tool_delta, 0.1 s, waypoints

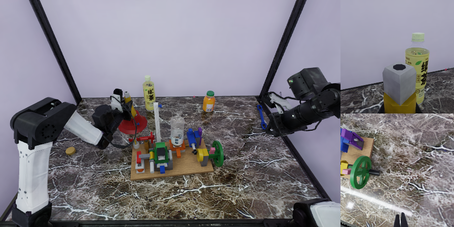R 324 430 409, -22 88 42, 95 10 28, 0. L -210 507 679, 28 -5 96, 96 0 -28, 29. Camera 653, -1 65 76, 100 1 0

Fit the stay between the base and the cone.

R500499501499501500500 L519501501500498500487
